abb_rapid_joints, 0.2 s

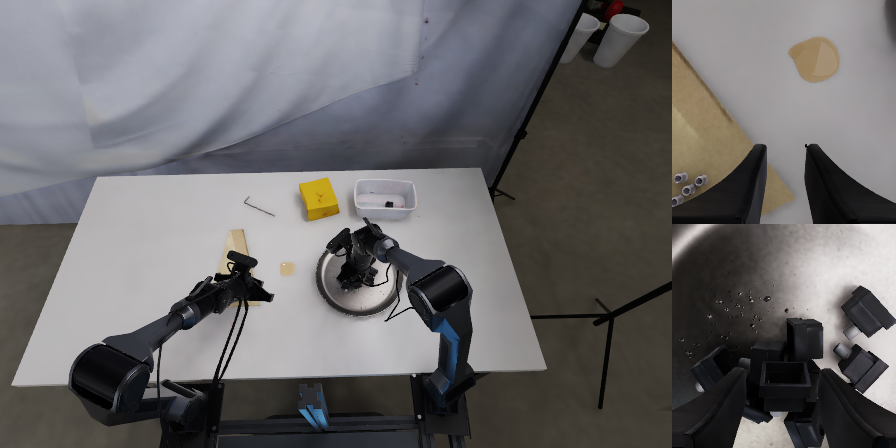R joints 34 111 -69 2 48 -14, 332 -125 52, 9 7 -99, 66 -75 0, 42. L joints -28 84 -35 -4 14 5, 293 157 91, 48 -24 -84, -43 -90 1, 22. Camera -117 -44 1026, 53 -3 -85, -6 -100 0
T_ROB_R: MoveAbsJ [34.5,111.0,-69.3,1.6,47.6,-14.1], vmax, fine, tool0;
T_ROB_R: g_MoveTo 42.4;
T_ROB_L: MoveAbsJ [-27.8,83.8,-35.3,-4.5,13.9,5.0], vmax, fine, tool0;
T_ROB_L: g_MoveTo 21.6;

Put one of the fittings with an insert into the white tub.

T_ROB_R: MoveAbsJ [34.3,112.2,-68.9,2.4,45.7,-14.1], vmax, fine, tool0;
T_ROB_R: g_MoveTo 41.9;
T_ROB_L: MoveAbsJ [-33.4,86.8,-33.6,-6.3,0.1,5.9], vmax, fine, tool0;
T_ROB_L: g_MoveTo 21.1;
